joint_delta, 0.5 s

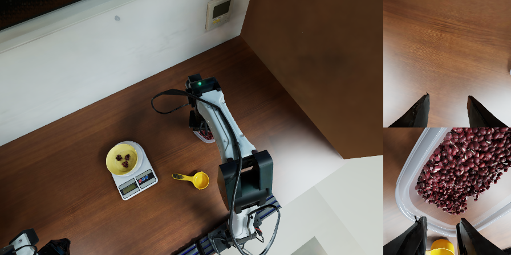R joints -12 122 105 -82 2 22, 372 -331 97, -16 -1 -99, -54 -84 10, 27. L joints -11 68 60 -63 -9 -24, 250 228 168, 32 9 -94, 27 -96 0, 41. Camera 226 -196 726, 27 -14 -95, -49 -87 0

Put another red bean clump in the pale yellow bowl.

R475483501502522447501 L500500500500500500499
